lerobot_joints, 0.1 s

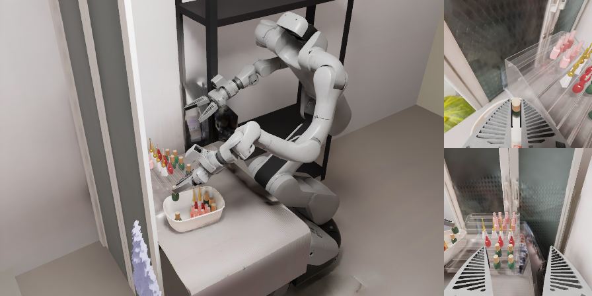R joints -127 4 7 -164 6 -17 5, 344 -264 223, 94 -2 -35, -3 -100 -2, 119. L joints 30 13 11 -109 32 67 -69, 630 83 153, 52 -50 -69, -70 -72 0, 16. Camera 1243 1311 1272, -46 -69 -56, -83 56 0
{"right_j1.pos": -127.3, "right_j2.pos": 4.2, "right_j3.pos": 7.3, "right_j4.pos": -163.7, "right_j5.pos": 5.8, "right_j6.pos": -16.9, "right_j7.pos": 4.8, "right_grip.pos": 99, "left_j1.pos": 29.9, "left_j2.pos": 13.2, "left_j3.pos": 11.2, "left_j4.pos": -108.7, "left_j5.pos": 32.0, "left_j6.pos": 67.2, "left_j7.pos": -68.9, "left_grip.pos": 13}

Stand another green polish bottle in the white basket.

{"right_j1.pos": -127.3, "right_j2.pos": 4.2, "right_j3.pos": 7.3, "right_j4.pos": -163.7, "right_j5.pos": 5.8, "right_j6.pos": -16.9, "right_j7.pos": 4.8, "right_grip.pos": 99, "left_j1.pos": 30.1, "left_j2.pos": 13.2, "left_j3.pos": 11.0, "left_j4.pos": -108.7, "left_j5.pos": 32.0, "left_j6.pos": 67.0, "left_j7.pos": -68.8, "left_grip.pos": 1}
